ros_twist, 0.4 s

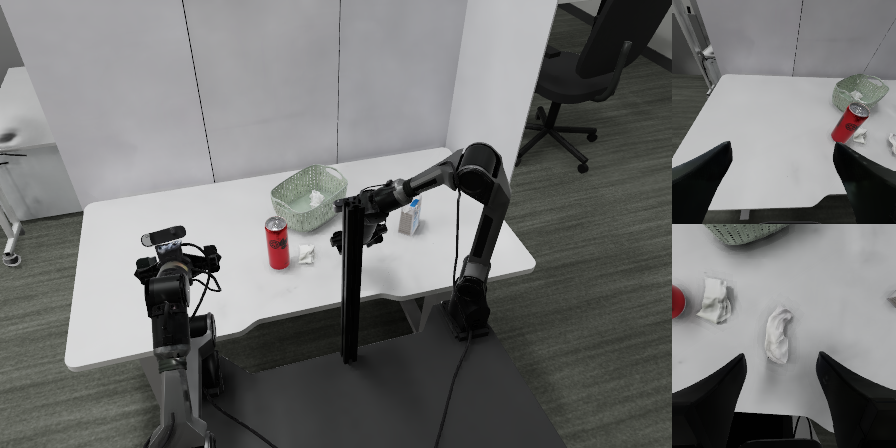R 230 -99 87, 40 4 -92, 10 -99 0, 69. L 116 300 259, 87 -3 -49, -1 -100 5, 100. Camera -672 180 1013, 72 -18 -67, -25 -97 0

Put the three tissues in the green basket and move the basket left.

right_twist: {linear: {x: 0.029, y: 0.019, z: -0.083}, angular: {x: -0.01, y: -0.01, z: -0.17}}
right_gripper: {position: 0.070}
left_twist: {linear: {x: 0.000, y: 0.000, z: 0.000}, angular: {x: 0.00, y: 0.00, z: 0.00}}
left_gripper: {position: 0.100}
